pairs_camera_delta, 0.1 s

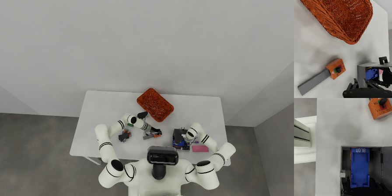R 295 354 1357, 1 48 88, 9 -87 48, 58. L 94 274 1332, 63 43 64, 77 -25 -59, 20. Camera 1405, -1 -48 -87

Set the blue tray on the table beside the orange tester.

R: position x=+0 y=+1 z=+1 rotation rx=-0.1 ry=+0.1 rz=+0.1 grip=-1 | L: position x=+0 y=+0 z=+0 rotation rx=+0.0 ry=-0.1 rz=+0.0 grip=+1
